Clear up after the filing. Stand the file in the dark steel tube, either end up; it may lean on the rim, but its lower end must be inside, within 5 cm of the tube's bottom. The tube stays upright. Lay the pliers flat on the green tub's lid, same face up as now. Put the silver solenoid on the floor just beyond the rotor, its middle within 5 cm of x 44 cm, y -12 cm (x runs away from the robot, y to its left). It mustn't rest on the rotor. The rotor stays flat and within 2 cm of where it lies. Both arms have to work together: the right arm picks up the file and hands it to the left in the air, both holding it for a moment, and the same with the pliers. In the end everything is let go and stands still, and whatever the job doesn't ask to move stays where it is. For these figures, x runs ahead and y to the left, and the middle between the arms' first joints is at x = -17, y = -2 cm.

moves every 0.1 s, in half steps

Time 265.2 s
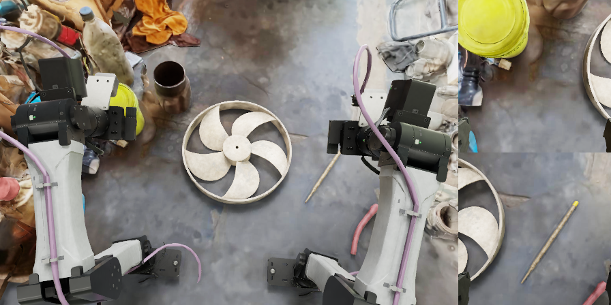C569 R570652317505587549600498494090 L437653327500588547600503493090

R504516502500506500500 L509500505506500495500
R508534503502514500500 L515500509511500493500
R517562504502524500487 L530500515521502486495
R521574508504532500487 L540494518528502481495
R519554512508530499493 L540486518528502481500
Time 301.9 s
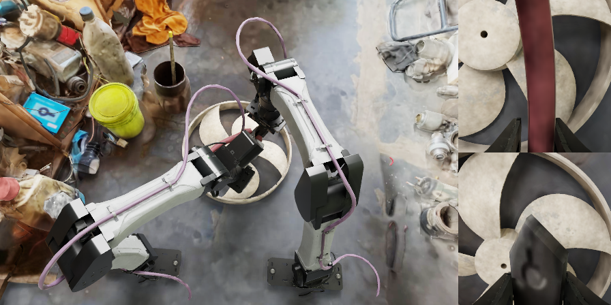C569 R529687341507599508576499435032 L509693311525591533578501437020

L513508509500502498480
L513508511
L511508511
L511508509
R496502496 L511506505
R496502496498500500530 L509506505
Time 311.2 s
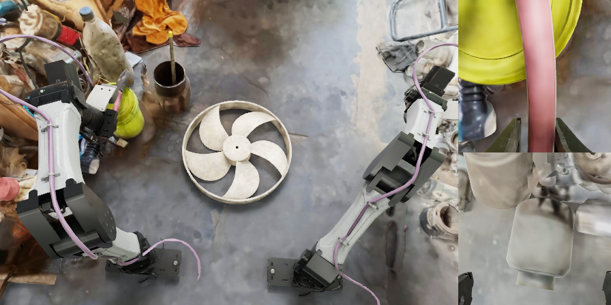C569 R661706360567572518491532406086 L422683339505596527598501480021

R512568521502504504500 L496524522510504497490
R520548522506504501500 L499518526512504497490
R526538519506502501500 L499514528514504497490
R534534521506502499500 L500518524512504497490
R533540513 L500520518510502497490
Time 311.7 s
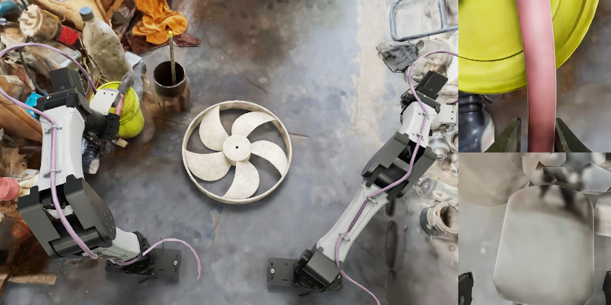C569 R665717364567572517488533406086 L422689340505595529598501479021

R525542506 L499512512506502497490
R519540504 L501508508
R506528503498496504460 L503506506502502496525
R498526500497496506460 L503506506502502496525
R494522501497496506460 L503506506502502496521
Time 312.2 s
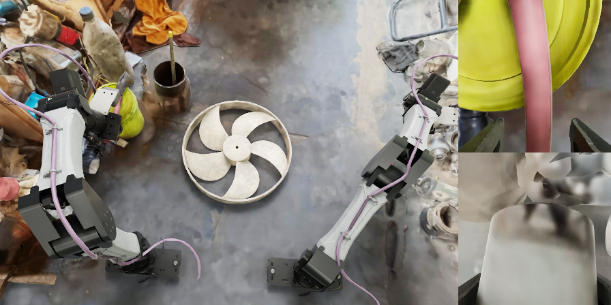C569 R670721364568571516486534407065 L421690342504595532598503479044

R494520501496496504460 L506508501
R494520501496496504460 L506510497
R494520501496496504460 L506510495497502494500
R493498515502496502490 L508510495497502494500
R495474527508496497490 L508510495497502494500
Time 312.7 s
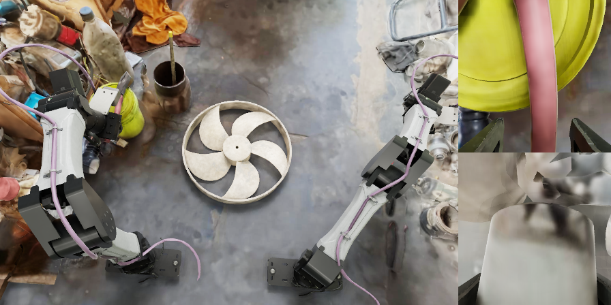C569 R670721364568572516486534407065 L421690342504594533598503479044

R490448535512496495490 L508494495497500494500
R486422544515496490490 L506478497497500494500
R487414546517496488490 L506474495497500494500
R457388551517496488490 L505444493
R428368548517498488490 L507424487497502494500
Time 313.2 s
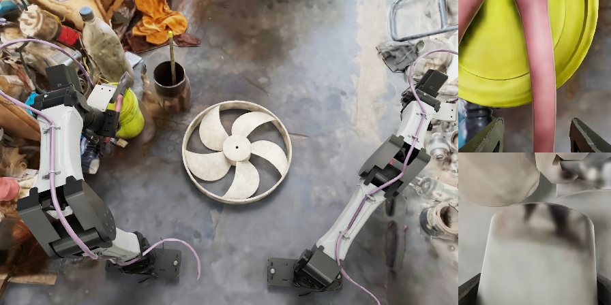C569 R665719367566573517487534407065 L421685342504594534598504479044

R441372536515500488490 L507438485495502494500
R429338535519500486490 L508440475495502492500
R465342528520502482490 L511470471491502491500
R487360513518506482490 L511480475493500493500
R471352511518506482490 L511462475495502494500
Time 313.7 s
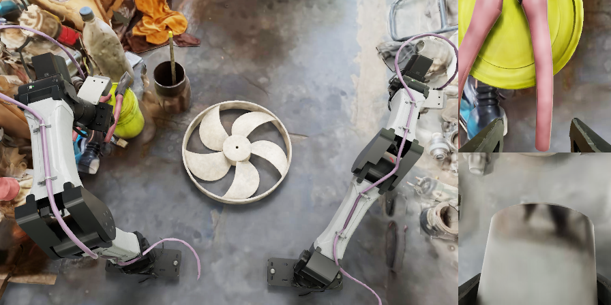C569 R652711373564574521490535407065 L420677341504594533598503479044

R447364513514502484490 L509456473497502494500
R429360517514498484490 L507448473
R442366524516496484490 L508464477
R441368528518494484490 L511466473497502494500
R464384518516496484490 L512470479
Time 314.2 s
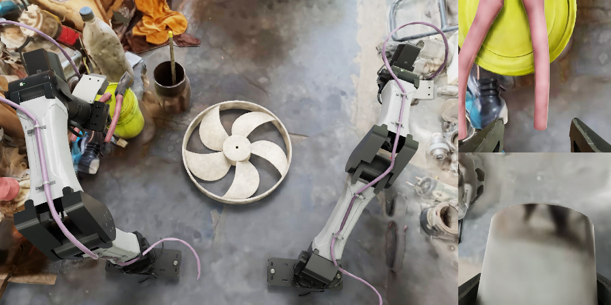C569 R640703376563574523494535406065 L420671338504595532598503479044

R451400511513492487490 L510468481
R441406512513488487490 L508472481
R428406519513482487490 L508472481
R437398531518482484490 L508472483
R432394543520478484490 L511474487
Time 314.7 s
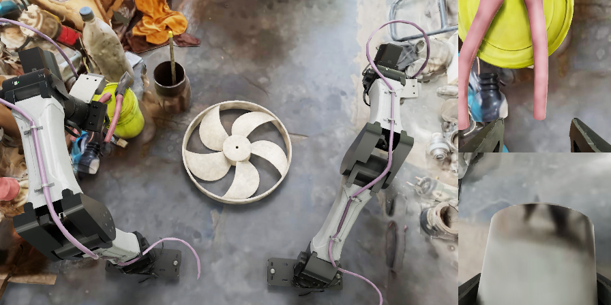C569 R628703375560576524500530405065 L420670337505595531598502479044

R432398541523476486490 L511478489
R425404538521474488490 L509480491
R439410534521478488490 L509482491
R434410539521474490490 L509482491
R426412542521472490490 L509482493
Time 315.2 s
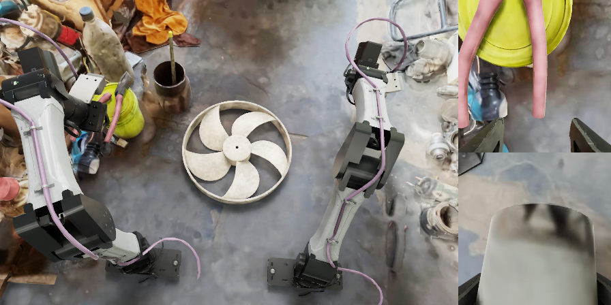C569 R614702379557576532513529405065 L420669336505595530598502478044

R416412541519470492490 L509482493
R430410539521474492490 L509482493
R426410542521474494490 L509482493
R425414538521474494490 L509482491
R417418537519472494490 L507484493
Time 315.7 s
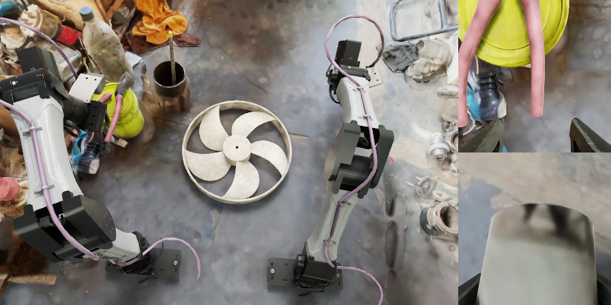C569 R598702383550577539529528408065 L421668336506595531598501478044

R429418533519474494490 L505488493
R423420538521474494490 L504494496
R422420540524474496490 L504496498
R416422541524472496490 L502496498
R428420540524476496490 L502494498
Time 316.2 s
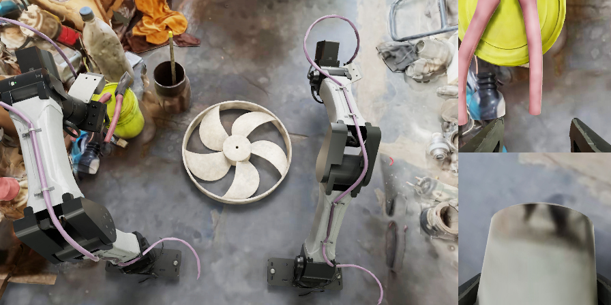C569 R583703386543578545542526413065 L421667336506595531598501478044

R424422542524476496490 L502494498
R422426542524476498490 L502496498
R414430545524474498490 L502496498
R428432542524478498490 L502496498
R422440544524478500490 L502496498
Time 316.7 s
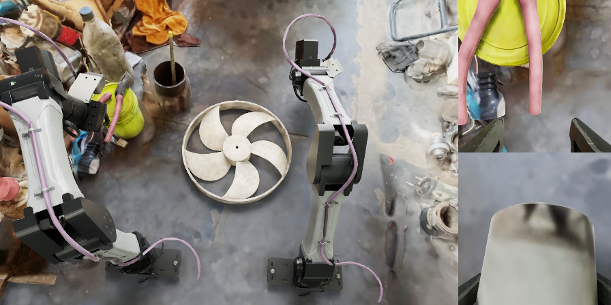C569 R569703390537578551553527420065 L421667336506595532598501478044

R421448548524478500490 L502496498
R415458551524476500490 L502496498
R426460548522478500490 L502496498
R423472550522478500490 L502496498
R419482553520478500490
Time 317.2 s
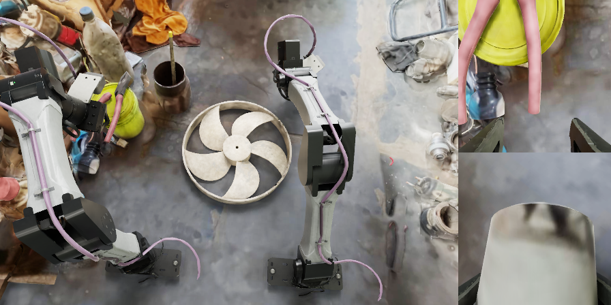C569 R555704393530577557562529427065 L421667336507595531598500478044

R417484557522478500490
R425476554522480502490
R429464554524482502490
R441452554526486503490
R447448556526488503490
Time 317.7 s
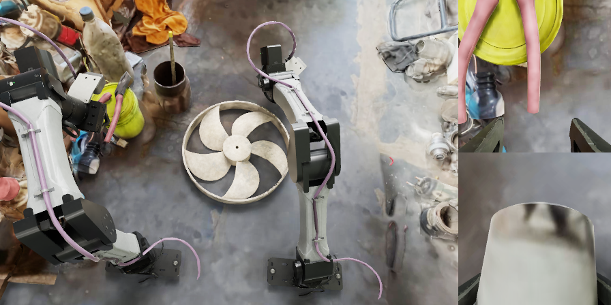C569 R544710396525577559568529433065 L421667335507595532598500478044

R453448553526488503490
R457452547524488502490
R462454542522490502490
R464452540522490502490
R464450542522490502490
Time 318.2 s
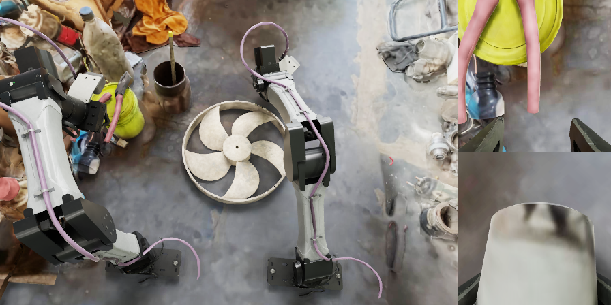C569 R540712398523576561571530436065 L421667335507595532598500478044

R464450542522490502490
R462450542522490504490
R464450540522492504490
R470448537522492504490
R476446537522494504490
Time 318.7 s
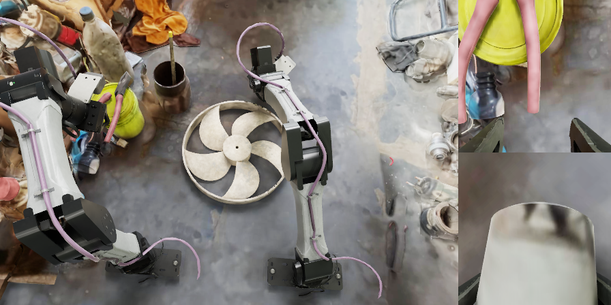C569 R537713399521576561572530437065 L421667335507595532598500478044

R480444536522494504490
R480444536522496504490
R480444536522494502490
R480444536522494502490
R482444536522496502490
R480444536522496504490
R482444536522496504490
R480444536522496504490
R481444534522496504490
R482444536522496504490
R481444534522496504490
R500500500500500500490
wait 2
R497490506
R493480511508498501490
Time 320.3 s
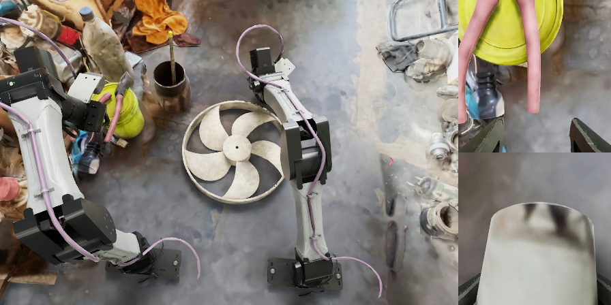C569 R537716397522578558572527437065 L421667335507595532598500478044

R495476515510500501490
R495476515510500501490
R494488519512498503490
R490498523516498502490
R487510529518496502490
R487518529520496502490
R485518532520494502490
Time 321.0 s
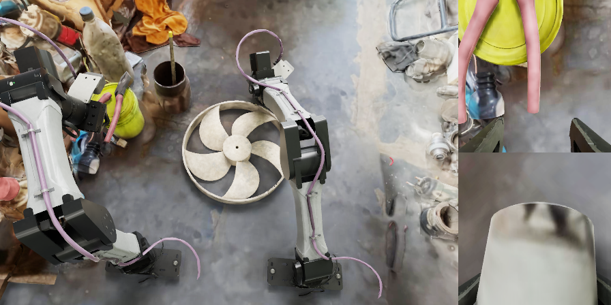C569 R537719399521576562572530438065 L421667335507595532598500478044

R483514530518494502490
R485498528516494502490
R486492524514494501490
R488492517510494501521
R487492513510496501521
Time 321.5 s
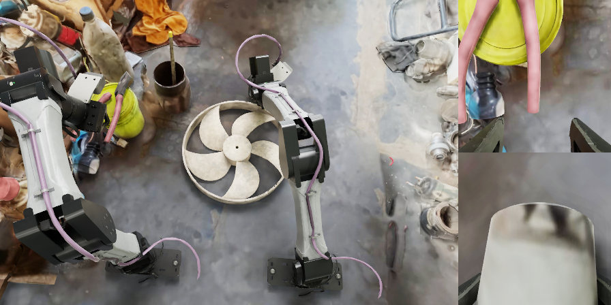C569 R536720402520573566572534440075 L421667335507595532598500478044

R489492513508496501519
R490500503
R492506497
R492506497
R492506497
R489492489
R486476481
R481446468
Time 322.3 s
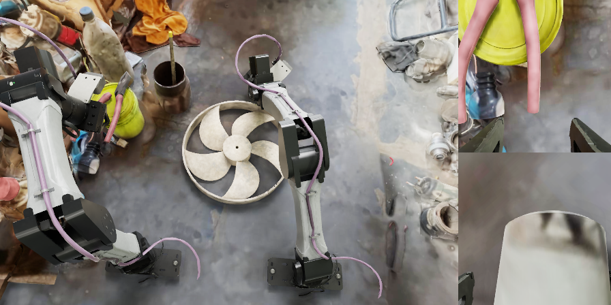C569 R535720402520571567573536441085 L421667335507595532598500478044

R478412458
R482374458
R488356459
R494364462
R496384462
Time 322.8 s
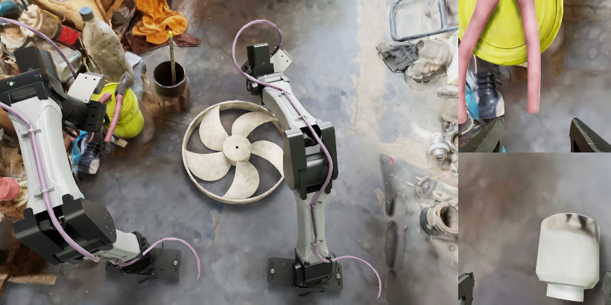C569 R532699397518569570574537444085 L421667335507595532598500478044

R499426470
R501460474494502499500
R504482478494502499500
R504488481
R503484486
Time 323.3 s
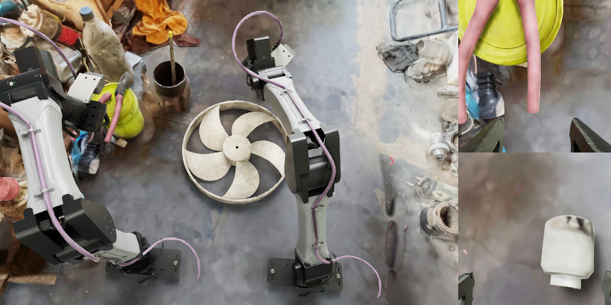C569 R532694395518570569574536444085 L421667335507595532598500478044

R503482488
R503482488
R503482488
R501482488
R503482488
R503482488
R503482488
R501482488
R501482488
R501482490
R501480492
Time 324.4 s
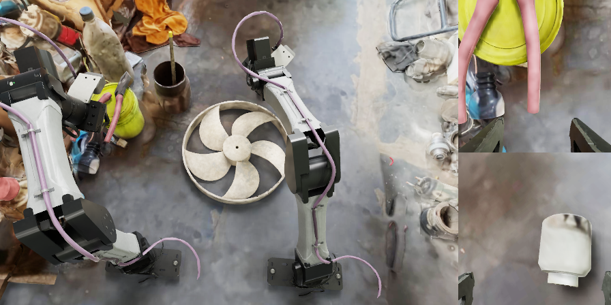C569 R532695395518571568574535443085 L421667335507595532598500478044

R501480492
R501478492
R501478492
R501478492
R501478492
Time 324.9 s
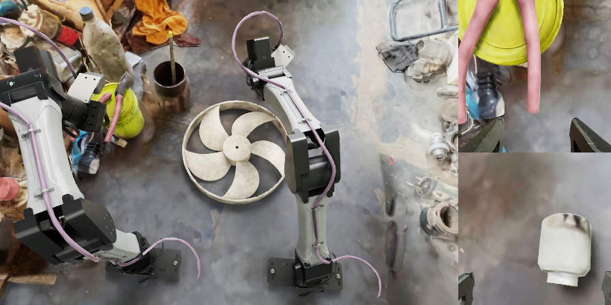C569 R532695395518571568574535443085 L421667335507595532598500478044

R501478492
R501478492
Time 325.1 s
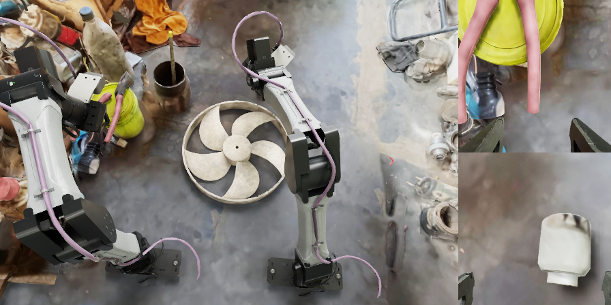C569 R532695395518571568574535443085 L421667335507595532598500478044

done
